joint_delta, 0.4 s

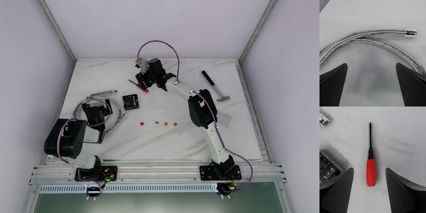R joints 35 137 114 -12 -15 -9, 502 94 87, 51 67 -55, 79 -61 -1, 56. L joints -4 90 13 64 -19 -1, 356 335 63, 94 26 -21, 25 -97 -6, 84. Camera -169 5 945, 50 -1 -86, -1 -100 1

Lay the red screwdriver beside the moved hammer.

R497510498544491495501
